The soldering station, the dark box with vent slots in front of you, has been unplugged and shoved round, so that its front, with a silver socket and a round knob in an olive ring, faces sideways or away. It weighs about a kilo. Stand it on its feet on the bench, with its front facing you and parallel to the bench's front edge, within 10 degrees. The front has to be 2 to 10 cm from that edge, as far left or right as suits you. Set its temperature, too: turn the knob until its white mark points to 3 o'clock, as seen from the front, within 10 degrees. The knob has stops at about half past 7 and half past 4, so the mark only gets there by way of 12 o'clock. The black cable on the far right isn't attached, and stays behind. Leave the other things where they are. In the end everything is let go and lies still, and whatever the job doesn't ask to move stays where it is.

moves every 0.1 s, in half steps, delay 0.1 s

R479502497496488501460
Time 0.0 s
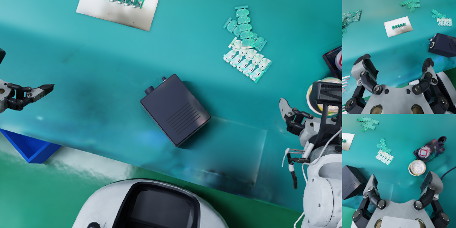C582 R571686286507560580600501490121e558678164 L427679301543557570585500447120e400666182

R455504493492478500460
R433502491487464499462
R414502489485454498481
R410502489484448494492
R404506488484444494500e561482544
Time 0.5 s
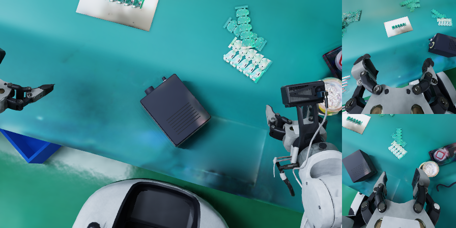C582 R555688282485568571598501520071e563677168 L427679301543557570585500447120e400666182

R408508489483444492500e570476554
R412510488482442488500
R415508491484444486500
R417508493486444485500e542468582
R417510493488442487500e548458587
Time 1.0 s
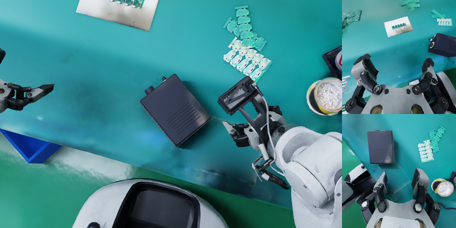C582 R531691278460580544575501566070e574672183 L427679301543557570585500447120e400666182

R430514492489442482500
R431514491491444480500
R434512493492444479500e525432603
R438514493494444479500e512430600
R445516496498444478500
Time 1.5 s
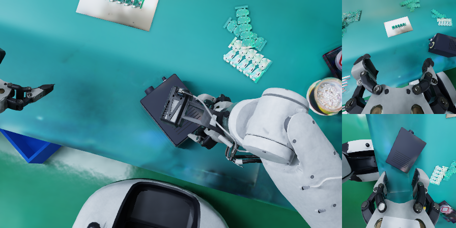C582 R512695274457589513532502595070e581659206 L427679301543557570585500447120e400666182

R443516496500442477500
R443516494500442477500e465436588
R450516497502444477500e459438581
R454518498505444478500
R454520498507444480500
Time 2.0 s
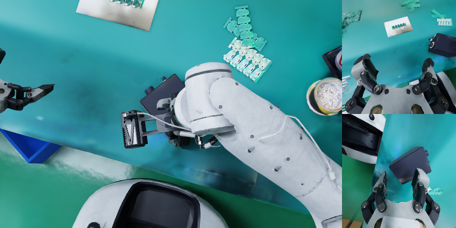C582 R498699272474596494480500598070e574644228 L427679301543557570585500447120e400666182

R455520495507444480500e441456551
R462520498509444481500e453380572
R467522500514444482500
R490522509517446477500e425326559
R497520511517450479500e414366535
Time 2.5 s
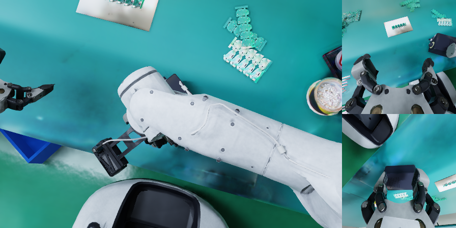C582 R485705270489599492436499577070e560625242 L427679301543557570585500447120e400666182

R504512515516464483500
R500508508510476489500
R496506501503488495500e476480502
hold
R504498507
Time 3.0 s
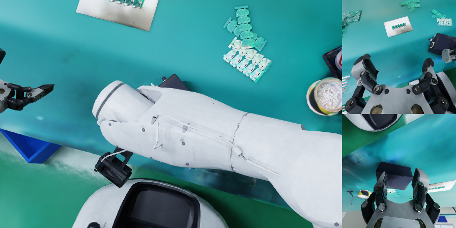C582 R484708271500600499419501559070e548608246 L427679301543557570585500447120e400666182

R501498504
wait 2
R499524502
R498550501
R498570492
R498576492e469528500
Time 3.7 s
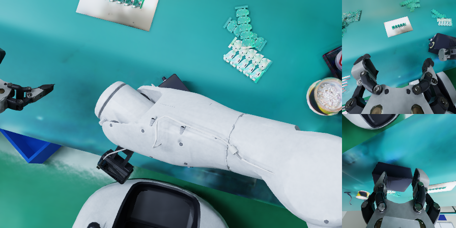C582 R484713273500600500419500559070e546611246 L427679301543557570585500447120e400666182

R506558498e473508499
R519536509
R519516516
R515508510498504501500
R513502517500514500500e490486501
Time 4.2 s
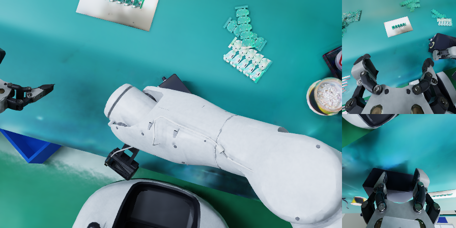C582 R486723275500600500419500559070e542615246 L427679301543557570585500447120e400666182

R511502526500522500500e484486500
R519498542503528497500
R524498552503536497500
R526500551501544498500
R529500554501548498500
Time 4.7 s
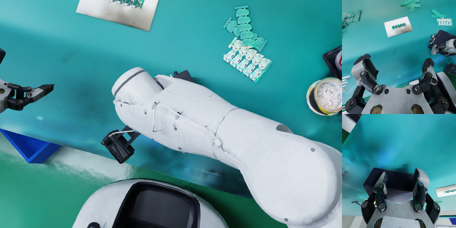C582 R488723281499600499437500578070e541614246 L427679301543557570585500447120e400666182

R535500555501552498500
R540500551501554498500
R545500546499552498500
R549502545499554498500
R554502540501554498500e526530495
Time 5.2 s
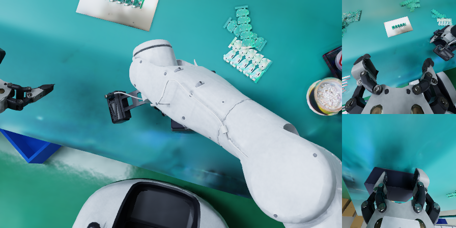C582 R495722293499600499479500598070e541618245 L427679301543557570585500447120e400666182

R556502533499554498500e532530496
R556504523498556501500
R559504520498554501500
R565504512498552499500
R567504509499554498500
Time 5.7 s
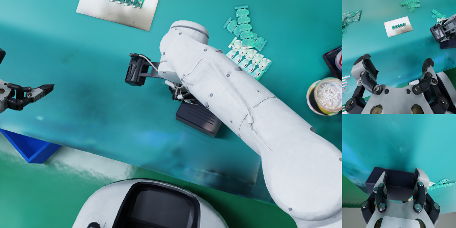C582 R507722301499600501528500596070e548622244 L427679301543557570585500447120e400666182

R562502500498554499500
R561502494498552501500
R561502488498552501500e559512487
R560500484498552499500e560514484
R549504473496548501500
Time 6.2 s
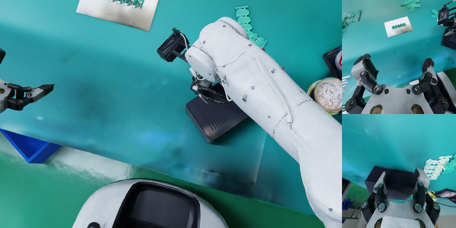C582 R523721302500600502571498571070e559623242 L427679301543557570585500447120e400666182

R542504464497542503500
R533504462497530503500
R526504466496520501500
R507484496496508501500
R493466522
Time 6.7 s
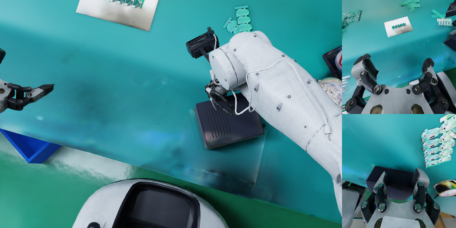C582 R532721297500600501588500547070e571623239 L427679301543557570585500447120e400666182

R489440528
R492424519
R486446495502488499500
R478476479502474499500
R464492456500456500500
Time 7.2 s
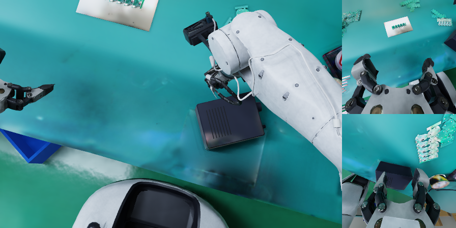C582 R529708299500600501586500552070e571617240 L427679301543557570585500447120e400666182

R458492449500444500500
R454492444498438501500
R457494445500436500500
R460496451500436500500
R463498452498436501500
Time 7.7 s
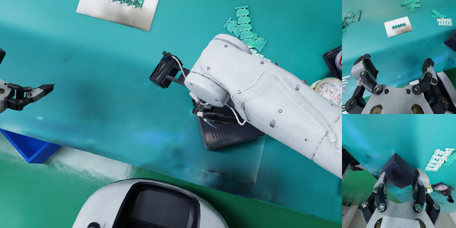C582 R519706286500600500548500588070e572613240 L427679301543557570585500447120e400666182

R466500457500434500500
R467502459500434500500
R471504462500436500500
R472504466500436500500e498508501
R478506471500440500500e498514501
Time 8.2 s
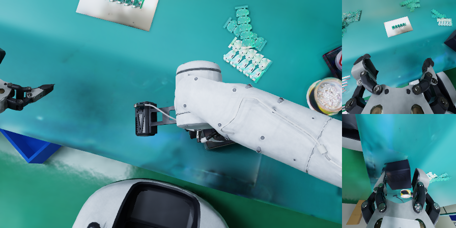C582 R512707277500600501490499599070e571610240 L427679301543557570585500447120e400666182

R476510473498446501500
R487508481498462501500
R490508484498474501500
R495506489498486501500
R498504492
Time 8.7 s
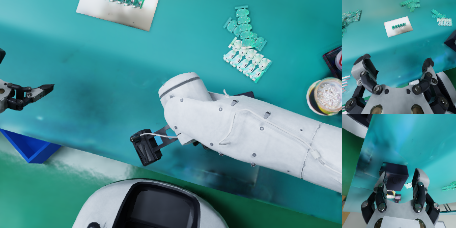C582 R509708274500600501455499589070e571612240 L427679301543557570585500447120e400666182

R498502494
R498502494
R498502494
R498502494
R498502494
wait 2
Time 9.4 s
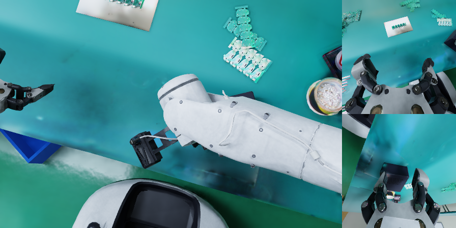C582 R508708273499600500453500588070e570612240 L427679301543557570585500447120e400666182

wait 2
R502526499
R504552499
R508570498
R508574498
R515554500
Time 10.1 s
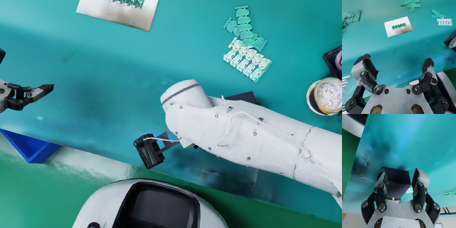C582 R509718273499600500453500588070e570618240 L427679301543557570585500447120e400666182

R519532503e496500501
R521512511e499484504
R526500520501504498500
R522496527502516499500
R523496533501524498500
